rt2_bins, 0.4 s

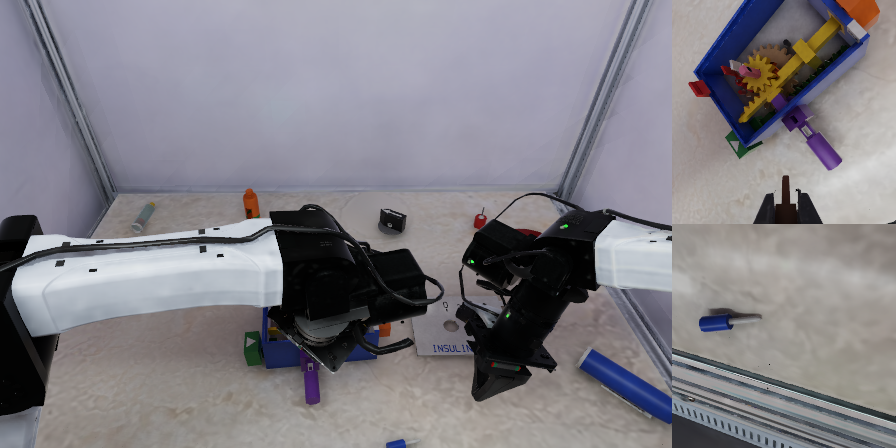R 136 -179 119, -24 33 -91, 6 -93 -35, 0. L 190 41 180, 50 10 -86, -51 -77 -38, 11. Camera -169 10 665, 77 0 -64, 0 -100 0

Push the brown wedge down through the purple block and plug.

0 122 140 129 111 84 163 255 142 133 118 105 146 176 246
